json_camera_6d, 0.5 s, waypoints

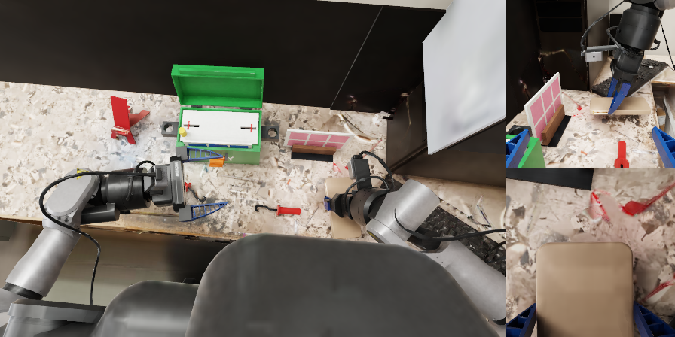R 234 80 872, -9 -5 99, 99 -6 9, 75. L -74 26 726, 99 -10 8, 11 96 -26, 100. Camera 914, 0 -26 -97
{"right": {"position": [0.234, 0.080, 0.872], "rotation": [-0.059, -0.997, -0.056, 0.994, -0.064, 0.089], "gripper": 0.075}, "left": {"position": [-0.074, 0.026, 0.726], "rotation": [0.052, -0.272, -0.961, 0.114, 0.958, -0.264], "gripper": 0.100}}

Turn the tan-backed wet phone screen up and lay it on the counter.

{"right": {"position": [0.180, 0.079, 0.814], "rotation": [-0.074, -0.983, -0.169, 0.778, -0.163, 0.607], "gripper": 0.048}, "left": {"position": [-0.064, 0.031, 0.727], "rotation": [-0.002, -0.266, -0.964, 0.065, 0.962, -0.266], "gripper": 0.101}}
